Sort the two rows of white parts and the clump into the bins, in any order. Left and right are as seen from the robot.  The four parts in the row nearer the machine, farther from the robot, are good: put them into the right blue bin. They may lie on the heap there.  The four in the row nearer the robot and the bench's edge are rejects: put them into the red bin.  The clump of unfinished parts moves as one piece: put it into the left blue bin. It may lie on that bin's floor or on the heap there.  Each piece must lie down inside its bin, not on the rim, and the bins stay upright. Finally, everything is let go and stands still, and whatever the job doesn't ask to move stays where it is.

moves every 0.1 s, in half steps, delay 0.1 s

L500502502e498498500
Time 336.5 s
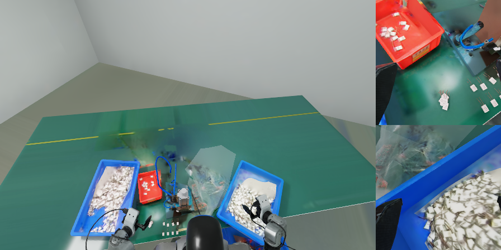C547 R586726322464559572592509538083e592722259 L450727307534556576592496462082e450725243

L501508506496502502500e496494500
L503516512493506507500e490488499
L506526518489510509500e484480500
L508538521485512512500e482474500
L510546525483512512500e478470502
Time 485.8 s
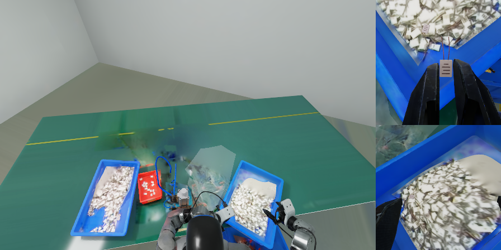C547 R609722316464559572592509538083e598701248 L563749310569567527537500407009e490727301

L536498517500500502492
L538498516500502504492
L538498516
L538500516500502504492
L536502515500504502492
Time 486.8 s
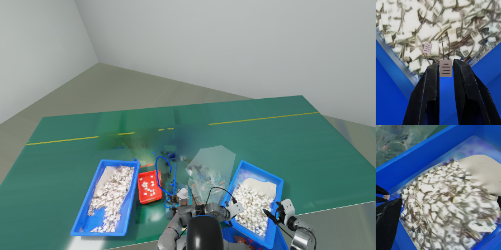C547 R609722316464559572592509538083e598701248 L574755316563574524533503406009e502719303

L523500510500506500492
L521500510500508500492
L521500510500508500492
L519500508500506500492
L519498506500506500492
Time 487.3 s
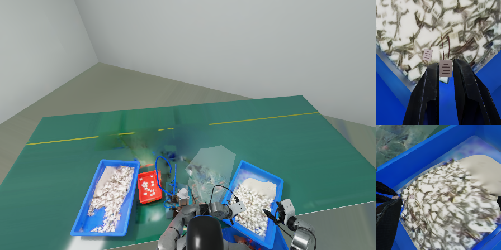C547 R609722316464559572592509538083e598701248 L577758317561576521529502404009e506716303

L519496506502506500492
L519494506502506500492
L517496506502506498492
L515494507
L515494505502506498492
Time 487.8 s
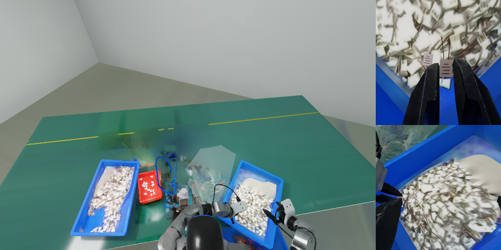C547 R609722316464559572592509538083e598701248 L579761318560578518526502404009e509714302

L517492504502506500492
L517492504
L515494507502504498492
L513492505
L513490505502506498492
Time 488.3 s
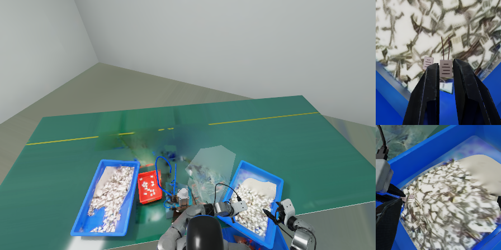C547 R609722316464559572592509538083e598701248 L580762319560578517524502403009e511713301

L514490503502506500492
L513494505
L513496505502506500492
L513496505502506498492
L511492505
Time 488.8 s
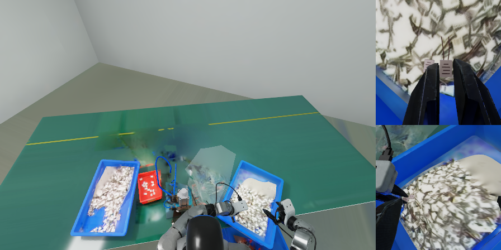C547 R609722316464559572592509538083e598701248 L581763319559579515522502402009e513712300

L509490505
L510488501
L508488503
L510488501
L510488499
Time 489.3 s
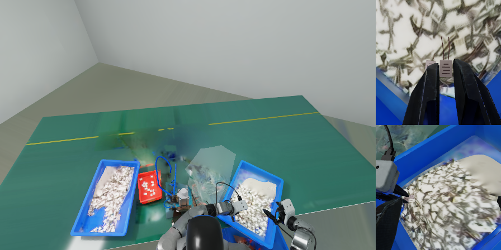C547 R609722316464559572592509538083e598701248 L581764320560579514521502402009e514711299

L510488501
L510486501
L510488501
L510488499
L510486501
L510486499
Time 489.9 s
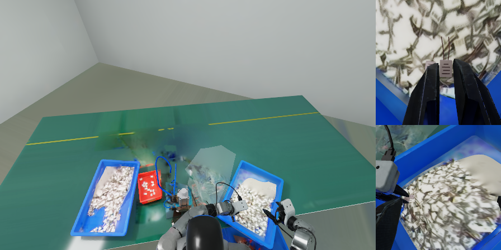C547 R609722316464559572592509538083e598701248 L581764320560579514521502402009e514711299

L508488499
L508488499
L508488499
L508488499
L508488499
L508490499
L508490499
L508490499502502498514
L508490501502502500514
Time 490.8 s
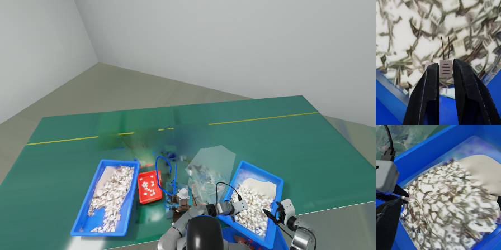C547 R609722316464559572592509538083e598701248 L581763320560579514521502402010e514711299

L506490501502502500511
L504492502
L504492500
L506492499
L506494499
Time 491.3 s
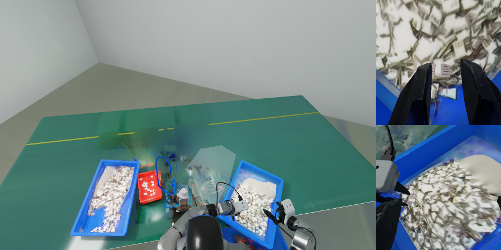C547 R609722316464559572592509538083e598701248 L581763320560579514520503402021e514711299

L500484496502496496500
L493474493504490496500
L491464487501488494500
L496460478501490494500
L496458480501488492500
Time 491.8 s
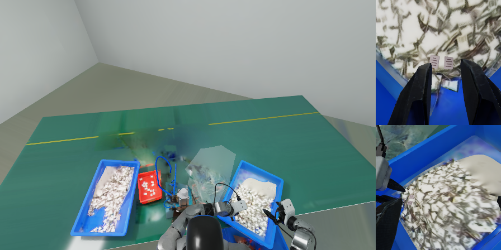C547 R609722316464559572592509538083e598701248 L578761320559578520527505404021e510713302

L492462479501490492500
L488464483501490492500
L488462483501492492500
L488462481501494490500
L486462481501494490500
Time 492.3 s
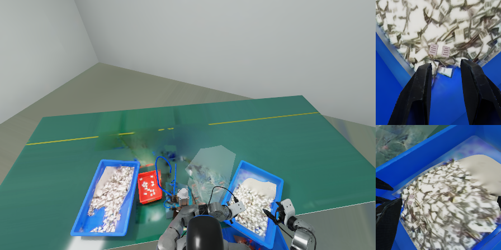C547 R609722316464559572592509538083e598701248 L574756317559576527536506407021e505718302

L484466483501494490500
L484468481501496490500
L482470484501498490500
L482470482501500490500
L484470481499500490500
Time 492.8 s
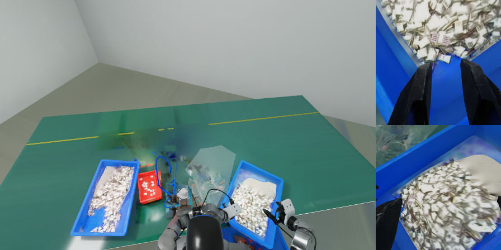C547 R609722316464559572592509538083e598701248 L568752314560573531541505409021e499723301

L482474482499502488500
L480478482499504488500
L478478482499504488500
L480478480499506488500
L480478482499506488500
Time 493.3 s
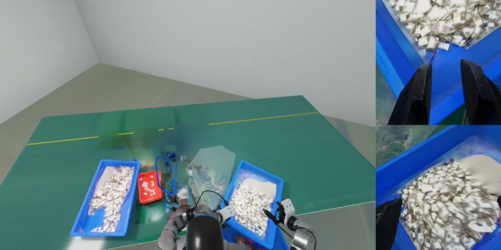C547 R609722316464559572592509538083e598701248 L562750312564570531541503409021e493727300

L480482484499506488500
L480484482499508488500
L480486482497510488500
L478488482497510488500
L480486482497510486500
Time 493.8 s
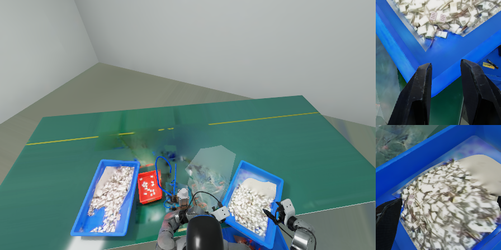C547 R609722316464559572592509538083e598701248 L555749309568568528538500407021e485730299

L480486484499508486500
L481486486501508486500
L481488486499508488500
L479488488499506488500
L481488488499506488500
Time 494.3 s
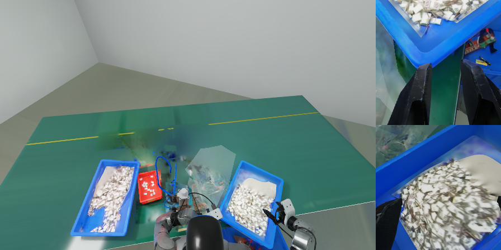C547 R609722316464559572592509538083e598701248 L548750306573565523533496406021e475731296

L477490492501504488500
L479488492501504488500
L479488492501504490500
L481488492501504490500
L479492492501504490500
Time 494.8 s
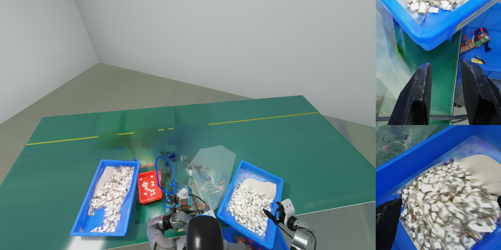C547 R609722316464559572592509538083e598701248 L541751303576562520531493405021e465731292

L477494494501502490500
L477492494501500492500
L477494494501500492500
L479494494499500492500
L480494498501500492500
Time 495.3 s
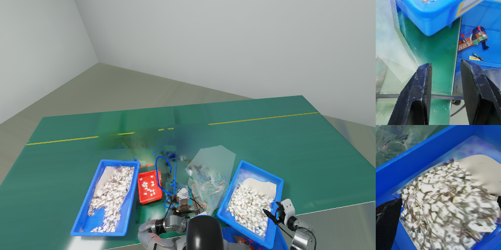C547 R609722316464559572592509538083e598701248 L534753302577560520531491405021e456729286

L480494498501498492500
L478496498501496494500
L478496498501496494500
L476496500503496494500
L476498500503496494500
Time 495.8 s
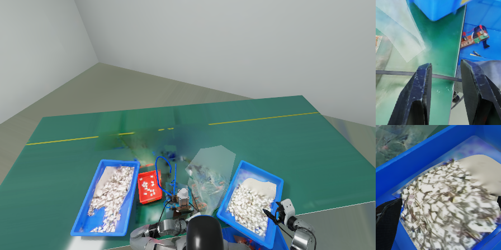C547 R609722316464559572592509538083e598701248 L528755301577560522535489407021e449726280

L478498502503494494500
L478498502502492496500
L478500502502492496500e478474484
L478500502502492498500e480472484
L478502500502492496500
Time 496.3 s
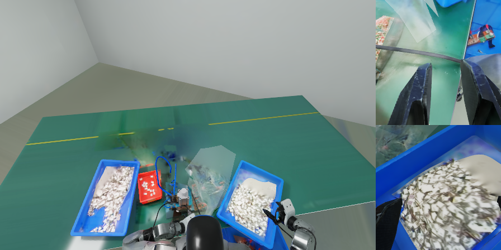C547 R609722316464559572592509538083e598701248 L521757301576560527540490409021e444721273

L474506501500488498500
L472506505500486500500
L475504506502484500500
L473506509502482502500
L473506509502484502500
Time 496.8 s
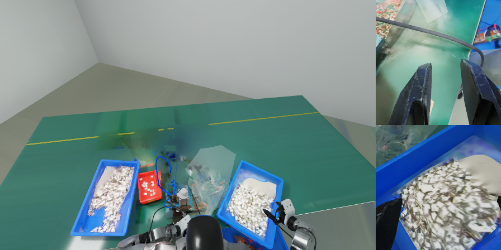C547 R609722316464559572592509538083e598701248 L514760300572561533550489414021e440716268

L473506509500482504500
L471508507498480504500
L470508505498478504500
L470506505496474504500
L470508505496472504500
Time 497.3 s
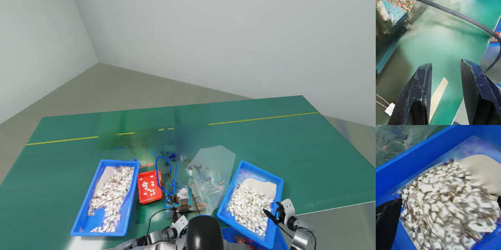C547 R609722316464559572592509538083e598701248 L507762301563565543563491423021e439713264

L472508503494472505500
L472506503494470505500
L472506503493468507500
L472506501493466507500
L474508499491468507500
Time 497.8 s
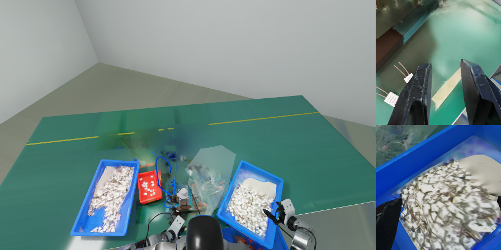C547 R609722316464559572592509538083e598701248 L500765302547571553579493440021e439713261

L484504498492478505500
L486504499492478503500
L484504498492476503500
L484506498492474503500
L484504498490474503500
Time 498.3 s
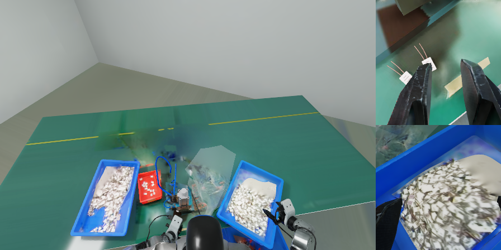C547 R609722316464559572592509538083e598701248 L495767302532575558590495457021e440715259

L486504497490476503500e503510506
L485504495490478503500e503508508
L489504495492480501500
L491506493490480501500
L493504495492482501500
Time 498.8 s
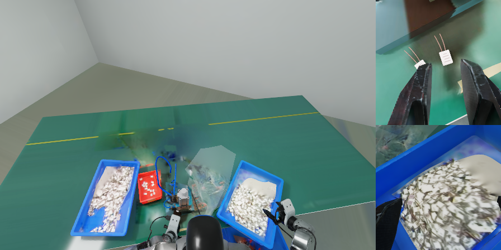C547 R609722316464559572592509538083e598701248 L491768302518579558596497474021e440717260

L492504497492482501500
L492504497492484501500
L494502497494486501500
L494502499494488501500
L494502499494488501500
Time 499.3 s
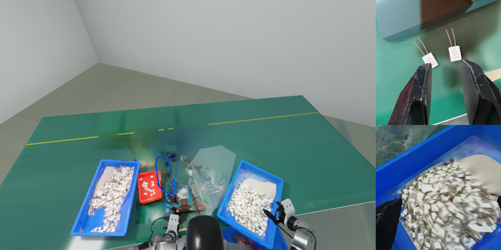C547 R609722316464559572592509538083e598701248 L489769302510582556599498485021e442720260

L494502499494486501500
L494504499494486501500
L492504499494486501500
L492504499494486501500
L492504499494484501500
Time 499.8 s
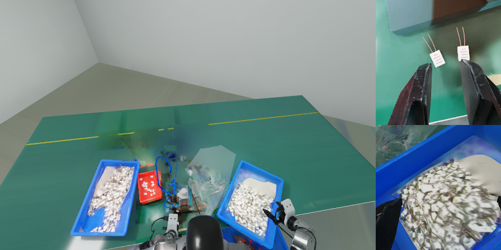C547 R609722316464559572592509538083e598701248 L487769302503585553600499495021e443721260

L496502498496488500500
L494502499494488501500
L494502499494488501500
L496502500496490498500
L500502500498494498500
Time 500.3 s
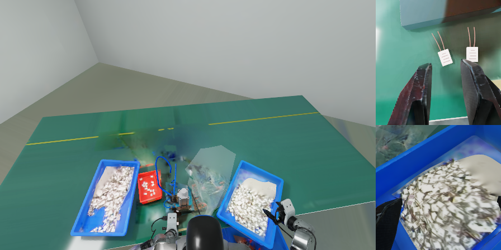C547 R609722316464559572592509538083e598701248 L485770302498586550600501504021e444723260

hold
hold
hold
hold
L502502502
L500504504
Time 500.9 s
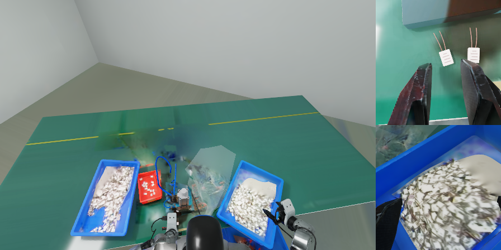C547 R609722316464559572592509538083e598701248 L485770302497587550600500506021e444724260

L501506506
L503506506
L503506508
L503506508
L500504504
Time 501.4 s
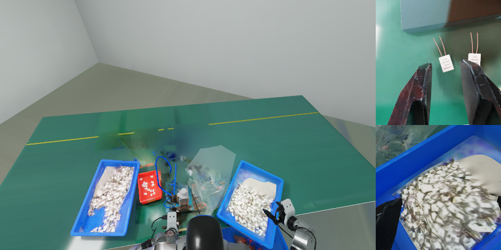C547 R609722316464559572592509538083e598701248 L485771303496587550600500506021e445724261

L502506500
L502508500
L500510500
L500510500
L500508500
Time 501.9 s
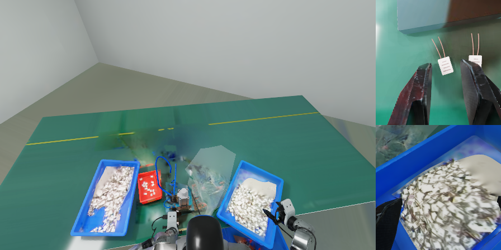C547 R609722316464559572592509538083e598701248 L485773304497587549600500506021e445725261

L500506500
hold
hold
hold
hold
